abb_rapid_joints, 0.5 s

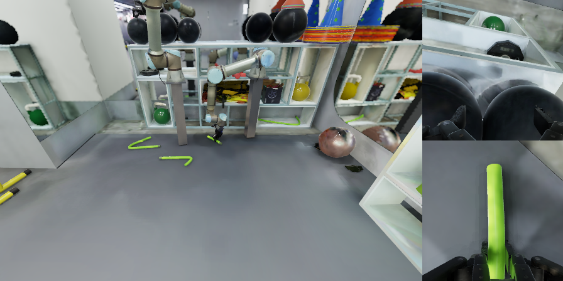R joints 175 16 70 -6 101 50, -46 19 3, 22 15 -97, 57 -82 0, 23. L joints 109 -115 106 -110 -100 18, 373 590 1046, 49 0 -87, 1 100 1, 88. Camera -1538 341 971, 83 -15 -54, -18 -98 -1
T_ROB_R: MoveAbsJ [174.8,16.4,69.6,-6.0,101.3,49.7], vmax, fine, tool0;
T_ROB_R: g_MoveTo 23.3;
T_ROB_L: MoveAbsJ [109.0,-114.5,106.1,-110.2,-99.6,18.0], vmax, fine, tool0;
T_ROB_L: g_MoveTo 87.6;

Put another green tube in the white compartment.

T_ROB_R: MoveAbsJ [174.8,11.3,75.7,-7.3,101.2,49.7], vmax, fine, tool0;
T_ROB_R: g_MoveTo 0.1;
